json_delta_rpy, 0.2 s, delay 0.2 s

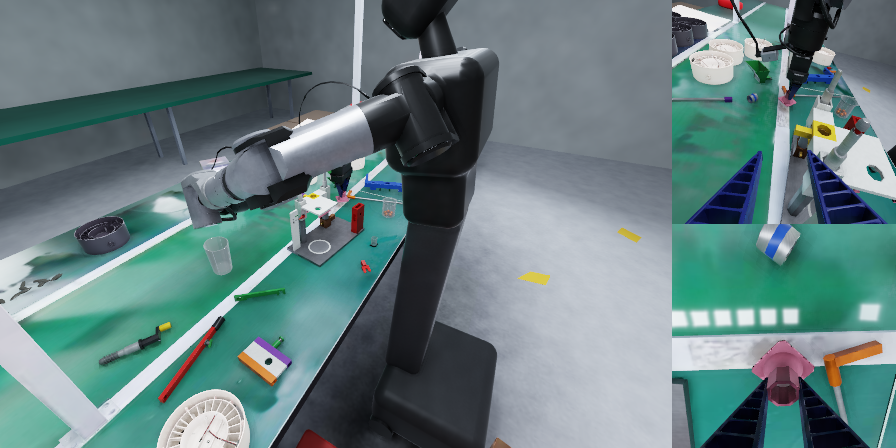R 361 -205 48, 6 -3 -100, 1 -100 3, 27. L 406 127 200, -5 -96 -28, -97 -2 24, 43. Camera -163 769 644, 41 -72 -56, -87 -50 0

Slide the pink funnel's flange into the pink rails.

{"right": {"position": {"x": 25.9, "y": -4.7, "z": 9.8}, "rotation": {"roll": -2.8, "pitch": -6.7, "yaw": 2.2}, "grip": 0.00}, "left": {"position": {"x": 9.1, "y": -14.1, "z": 22.4}, "rotation": {"roll": -4.9, "pitch": 5.8, "yaw": 2.9}, "grip": 0.37}}
